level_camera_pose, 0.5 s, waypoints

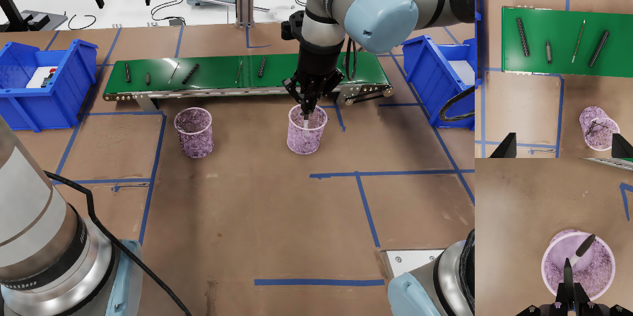R 142 476 523, -1 100 2, 96 0 28, 10. L -236 298 640, 0 100 0, 100 0 7, 89. Camera 614, -2 78 63, 100 3 0
R535619381499600502596500528010 L441575410500600500600500507089

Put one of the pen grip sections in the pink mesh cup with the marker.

R535628383504599485596500528000
